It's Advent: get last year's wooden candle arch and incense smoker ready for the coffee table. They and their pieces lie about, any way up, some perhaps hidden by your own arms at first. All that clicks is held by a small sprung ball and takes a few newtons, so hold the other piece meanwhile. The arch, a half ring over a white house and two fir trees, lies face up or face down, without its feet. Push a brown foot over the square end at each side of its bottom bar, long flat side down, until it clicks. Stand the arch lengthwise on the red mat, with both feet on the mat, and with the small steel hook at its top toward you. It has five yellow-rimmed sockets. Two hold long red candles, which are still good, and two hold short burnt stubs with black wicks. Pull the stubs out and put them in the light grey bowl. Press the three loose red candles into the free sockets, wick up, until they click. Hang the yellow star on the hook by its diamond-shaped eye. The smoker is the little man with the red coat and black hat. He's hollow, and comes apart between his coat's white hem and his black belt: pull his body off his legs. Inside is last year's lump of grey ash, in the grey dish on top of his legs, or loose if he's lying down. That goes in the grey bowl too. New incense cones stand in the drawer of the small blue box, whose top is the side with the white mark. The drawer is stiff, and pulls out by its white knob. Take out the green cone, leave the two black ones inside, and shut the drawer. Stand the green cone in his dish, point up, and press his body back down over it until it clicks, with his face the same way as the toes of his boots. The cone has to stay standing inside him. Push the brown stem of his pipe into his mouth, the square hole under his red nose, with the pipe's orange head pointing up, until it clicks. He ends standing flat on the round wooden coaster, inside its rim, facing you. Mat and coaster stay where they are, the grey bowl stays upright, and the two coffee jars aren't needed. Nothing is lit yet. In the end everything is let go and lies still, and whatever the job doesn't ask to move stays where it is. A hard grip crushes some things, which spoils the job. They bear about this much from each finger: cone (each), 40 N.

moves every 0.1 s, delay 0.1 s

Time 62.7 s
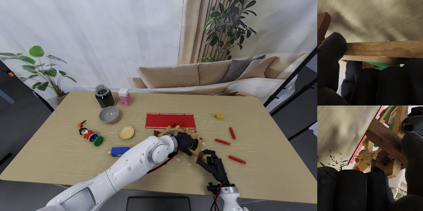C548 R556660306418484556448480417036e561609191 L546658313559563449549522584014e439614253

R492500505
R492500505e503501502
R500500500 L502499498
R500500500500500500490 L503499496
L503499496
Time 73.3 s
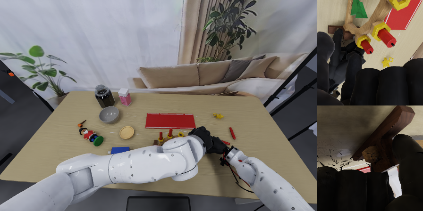C548 R562669324414551500500500400024e604599223 L545630308500600500565499576029e441603272

hold
hold
hold
hold
hold
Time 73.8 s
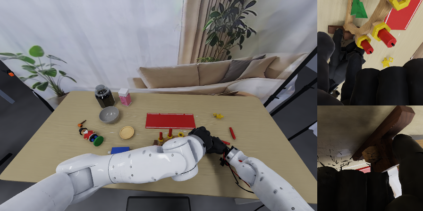C548 R562669324414550501499500400024e604599223 L545630308500600500565499576029e441603272

hold
L508498513
L515496524
L512496524
L510497521500500501500
L510498520
L509496520
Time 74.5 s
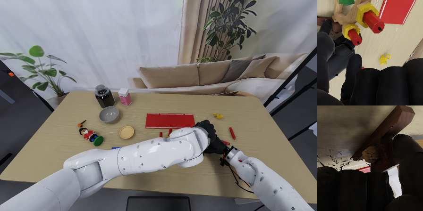C548 R562669324414550501499500400024e604599223 L551629317500600500566500575029e447601275

L506497516500501500500
L505498511
L502502508
L502505506
L501507505
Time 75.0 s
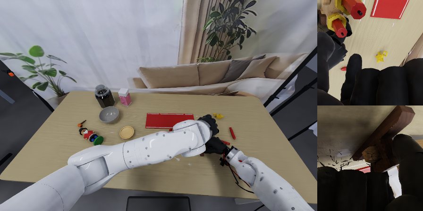C548 R562669324414550501499500400024e604599223 L554629322501600500566500575030e450599277

L501507504
L501507504
L501507503
L500505501
L499502500
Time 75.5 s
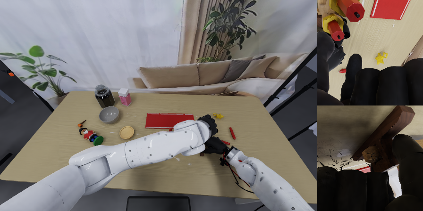C548 R562669324414550501499500400024e604599223 L555632324501600500566500575030e451599277

hold
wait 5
L500511501
L499522501
L498525500
L498522500
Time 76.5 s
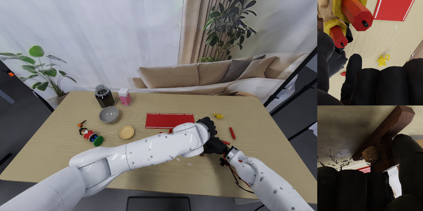C548 R562669324414550501499500400024e604599223 L555638324500600500567500575030e451600276

L499515500
L499511500
L500506500500500500468
L500503500500500500468
L500502500501500500493
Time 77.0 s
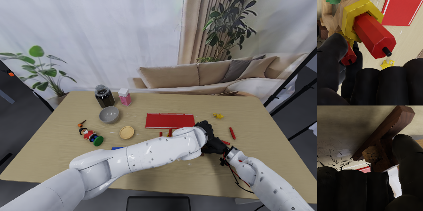C548 R562669324414550501499500400024e604599223 L555643324500600500567500574012e451601275

L500502500501500500494
L499502500500500500494
hold
R500503500 L499500500
R499504501 L499498500
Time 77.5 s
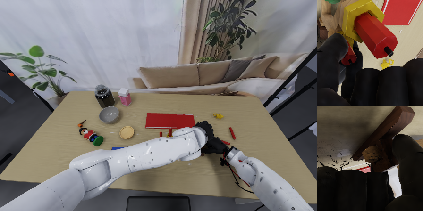C548 R562669324413550501499500400024e604599223 L555643324501600501567499574012e450601275

R499504501 L499493500
R500504499 L500489501
R500504498 L501490502
R500504498 L501489502
R501504498 L501490500
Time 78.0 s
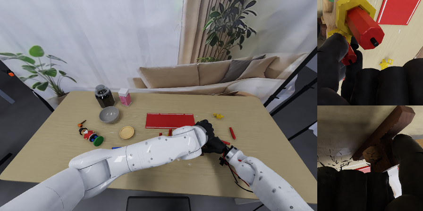C548 R561669325413550501499500400024e604599224 L555640324500600500567500575012e450601275

R501504498 L501489501
R500502498 L501490501
R500501498 L501490501
R500500498 L501490501
R501500498 L501492501
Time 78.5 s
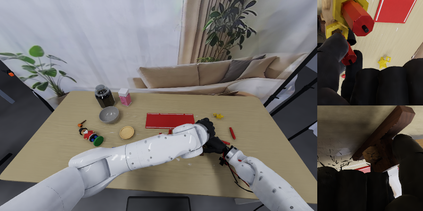C548 R561669325413550501499500400024e604599223 L555637324500600500567500575012e450600276

L501494501
L501497501
L501497501
L501497501
L501497501
L501498500
hold
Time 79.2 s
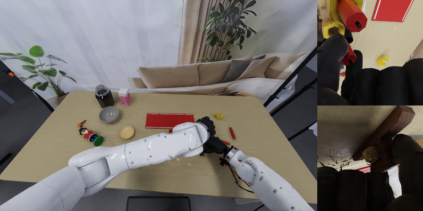C548 R561669325414550501499500400024e604599223 L555635324500600501567499575012e450599276

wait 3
R499500500500500500524 L495486502500499499494
R499500501500500500524 L490472504500497499494
R499500501500500500516 L487465508500497499494
R499498503 L492478505
R499498503 L489478506501498499494
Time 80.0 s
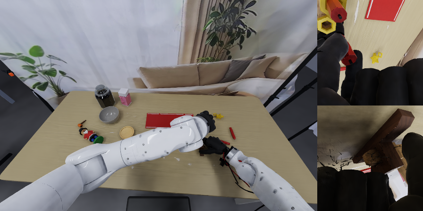C548 R561669324414551500499499400037e604599223 L551624326502600500565499576012e448597278

R500498502 L485474506500497499494
L484468509500496498494
R504484501 L476470511500495498494
R507470501 L467472514500493498494
R505464500501500502500 L464482516500492498494
